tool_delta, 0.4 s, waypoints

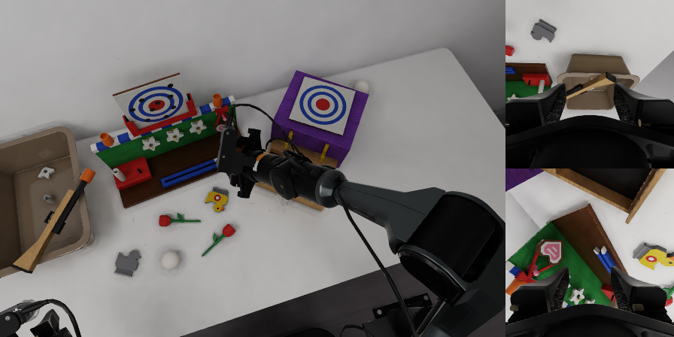R -45 670 305, -51 72 47, -17 45 -88, 54. L -343 558 -34, -30 79 54, -89 -2 -45, 55. Camera 767, 0 92 39, 100 0 0

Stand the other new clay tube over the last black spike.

R542513471477517454499 L500500500500500500501
